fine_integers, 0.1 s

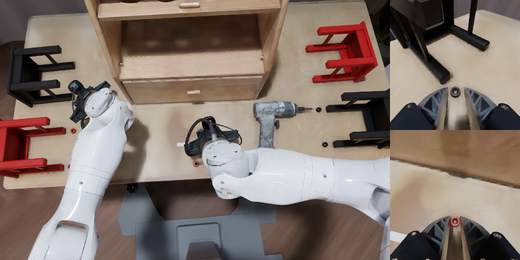R 418 -40 11, 60 13 -79, 22 -98 0, 13. L 554 335 10, 51 57 -65, 75 -67 0, 24. Camera 191 2 771, 29 -1 -96, -8 -100 -1
41769,-4024,1056,-28866,-3212,-9981,1338,55368,33454,1044,-23519,-10495,-10842,2366

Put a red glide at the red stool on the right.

42230,-5371,3017,-29015,-2775,-10022,0,54766,33423,2602,-23716,-10242,-10948,2360
